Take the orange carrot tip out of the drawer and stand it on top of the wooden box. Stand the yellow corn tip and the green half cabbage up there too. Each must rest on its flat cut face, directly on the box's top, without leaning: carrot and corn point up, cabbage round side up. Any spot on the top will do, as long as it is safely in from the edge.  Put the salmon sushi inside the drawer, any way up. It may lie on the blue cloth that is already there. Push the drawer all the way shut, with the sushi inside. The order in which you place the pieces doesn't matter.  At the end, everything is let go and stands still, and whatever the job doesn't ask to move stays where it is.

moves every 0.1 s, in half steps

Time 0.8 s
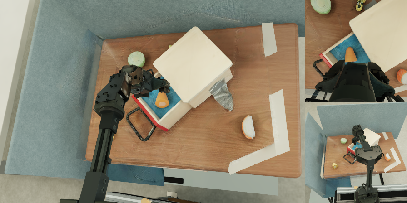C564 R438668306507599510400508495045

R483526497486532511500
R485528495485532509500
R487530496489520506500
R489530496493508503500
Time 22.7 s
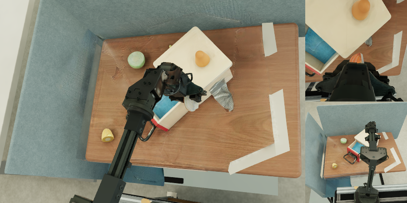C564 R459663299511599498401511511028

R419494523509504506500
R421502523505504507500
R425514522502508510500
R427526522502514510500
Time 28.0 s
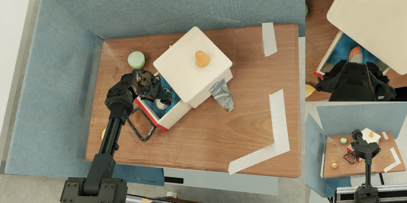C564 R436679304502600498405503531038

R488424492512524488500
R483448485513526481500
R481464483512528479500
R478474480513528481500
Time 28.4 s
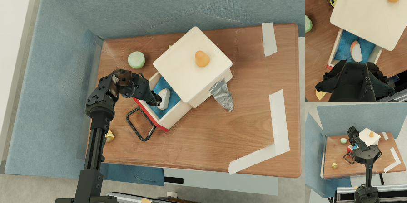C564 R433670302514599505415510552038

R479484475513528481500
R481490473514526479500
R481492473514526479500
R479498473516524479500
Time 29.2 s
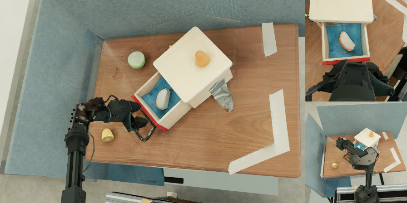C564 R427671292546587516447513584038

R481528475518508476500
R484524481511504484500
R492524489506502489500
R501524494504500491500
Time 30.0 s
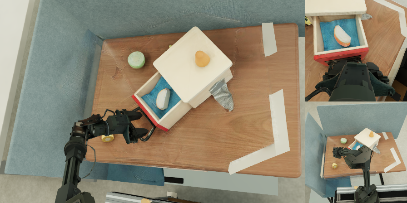C564 R425679289558578522454510588038

R502518498501498496500
R502516500
R500510500
hold
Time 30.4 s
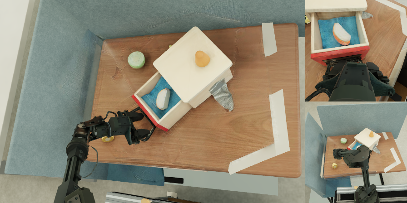C564 R425681289559577523454510588038

hold
hold
R519500515
R536500530
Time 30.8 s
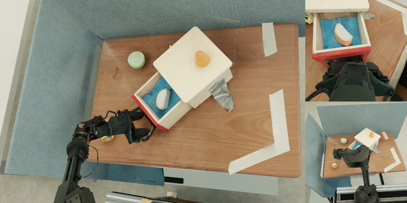C564 R426681290559577524452509587038

R549498542
R558500546
R567500553502506500500
R565500553502506500500
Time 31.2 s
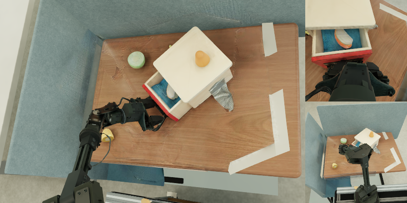C564 R435681298559577524452510587038

R545498532
R540498529
R540498531
R543498533
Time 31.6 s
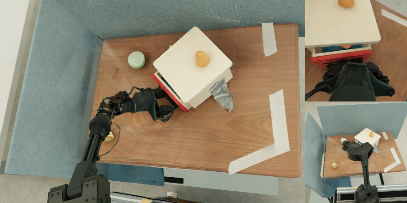C564 R442681304559577524452510587038

R531498523
R526498520
R526496520
R524498520
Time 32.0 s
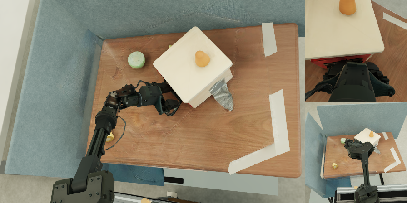C564 R445681307560577523453510588038

R521498516
R521496516
R521496514
R521498516
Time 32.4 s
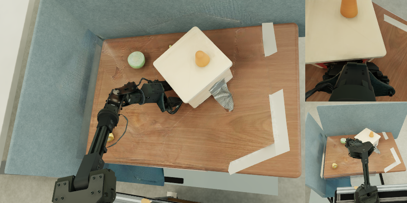C564 R446681308560577523452511587038

R522496518
R521496516
R521498514
R521498514
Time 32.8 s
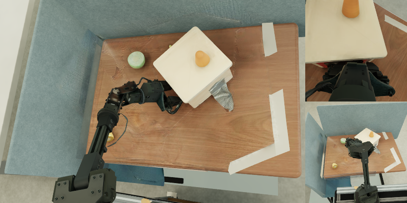C564 R446681308559577523451513586037

R521498514504504499500
R521498514504504499500
R521496514504504499500
R521496514504504499500
R521498514504504499500
R521496514504504499500
R521496514504504499500
R521498512504504499500
R521498514504504499500
R521498514504504499500
R499486496504504501512
R476476478502502502512
R459468467502500502507
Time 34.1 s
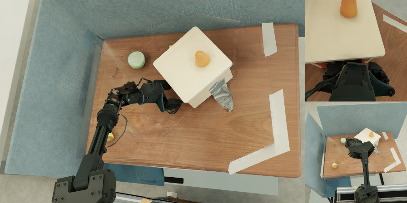C564 R445680307560577522452513587048

R464470472
R454480480491484504500
R452492481479476506500
R448496481475470507500
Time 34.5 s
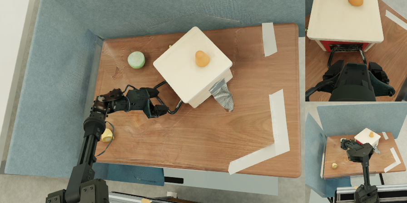C564 R436679303555581521442519579048

R446498484477470508500
R448498483477470508500
R450498483477468508500
R450496485479468508500
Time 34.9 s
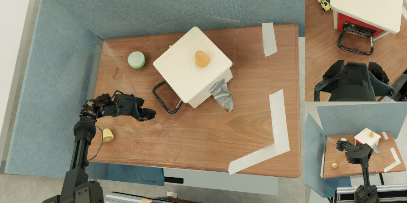C564 R426680299546587517425528560048

R448496485481468508500
R448496485481468508500
R449494487481466510500
R449492487481466510500
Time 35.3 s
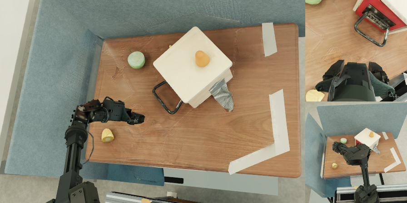C564 R418682296540591513414532539048

R449490487484466511500
R445488488486466511500
R447486490486466511500
R445488488486464513500
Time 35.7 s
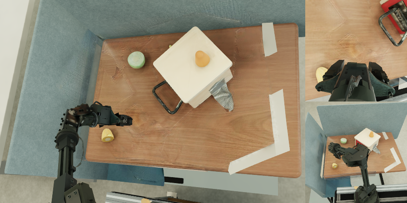C564 R407682292530595508405530509048

R447490488486464513500
R447492488488464510500
R446496486488464510500
R448506483486466511500
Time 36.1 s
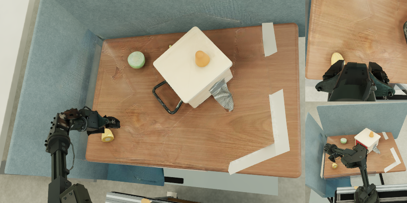C564 R399682289523597505404524485048

R455510486487472508500
R464508491491478506500
R475514495493484505500
R483514497495490505500
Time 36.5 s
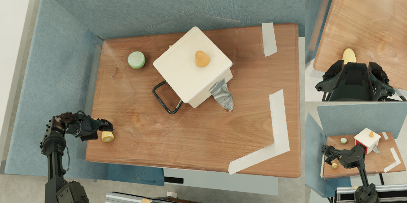C564 R392684286518598501407518468048

R487516498496492503500
R489514498496492503500
R489512496496492503500
R489512498496494503500
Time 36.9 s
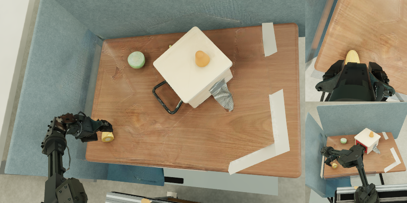C564 R391686286517599501408516464048

R489512498496494503500
R491512498498494502500
R494504499
R496500499
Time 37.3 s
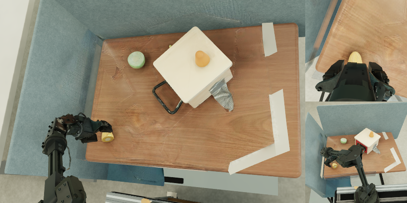C564 R389688286516599500409515462048

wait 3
R496498501
hold
hold
R503510504
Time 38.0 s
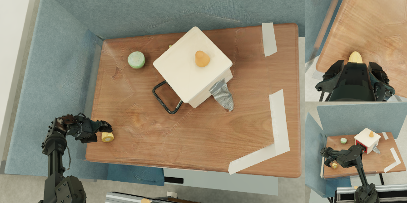C564 R389688286516599501409515461048

R505520503
R507522503
R508518500
R506514501
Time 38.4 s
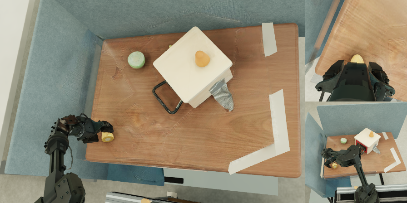C564 R388691286515599501409514460048

R509514502
R509516502
R511518502
R511516502
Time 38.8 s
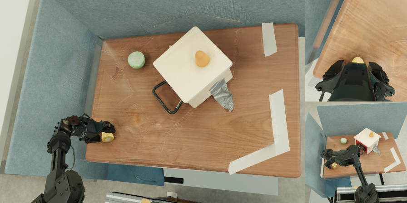C564 R389694286514599501409513460048

R511510502
R509504502
R506502501
R506502501
R507502503
R506502501
R506502501
R506502501
R506502501
R506502501
R506502501
R506502501
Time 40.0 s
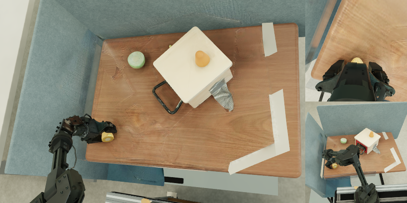C564 R389695287515599500409514460048

R504502501
R504502501
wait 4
R500498502500500500494
R500500500500500500494
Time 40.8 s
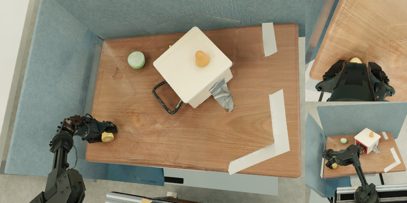C564 R390695287515599500409514460045

R500500500500500500488
R500500500500500500488
R500500500500500500488
R500500500500500500488
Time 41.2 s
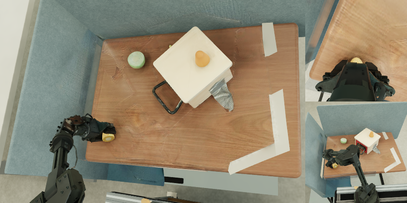C564 R390695287515599500409514460034

R500500500500500500488
R498498500500500500494
R500500500500500500494
R500500500500500500494
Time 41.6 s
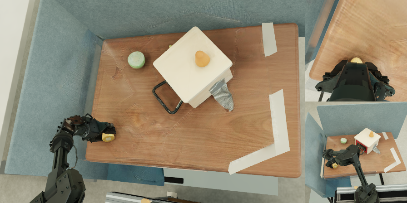C564 R390695287515599500409514460034

R500500500500500500504
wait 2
R504472509504504509500
R510446519510508519500
R523444526517514527500
R529448533525516534500
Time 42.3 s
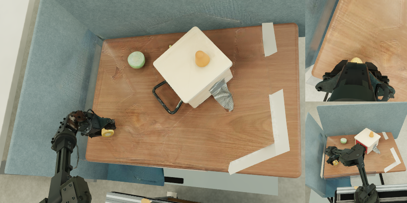C564 R392690289506600505407507464034

R538460531524518530500
R541464533528520527500
R541466535529520527500
R541466535531520525500
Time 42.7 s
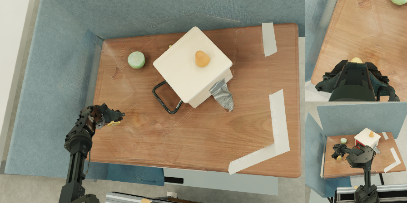C564 R400684297486596525403492476034

R545466536532522520500
R547464536534520518500
R549464536536522516500
R553464535535524514500
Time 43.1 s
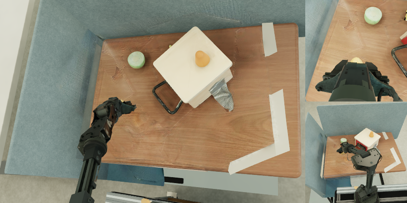C564 R408679303481587546402486485034

R555464532535524512500
R557464532534522508500
R555464532535522504500
R555462534537524503500
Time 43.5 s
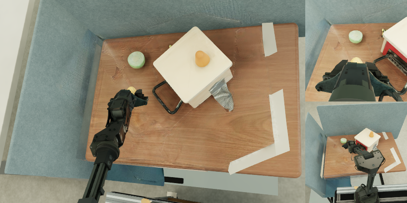C564 R418673310484572568402483496034

R553462533536524499500
R551462533534524498500
R545462534534522496500
R543466533533522494500
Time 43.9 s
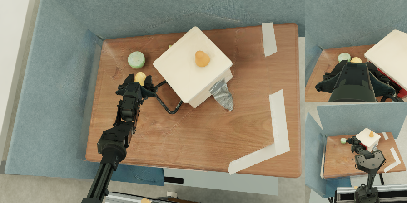C564 R429664318500548588402484508034

R543466535535522491500
R541472535531522490500
R543480535526524487500
R545478536528526487500
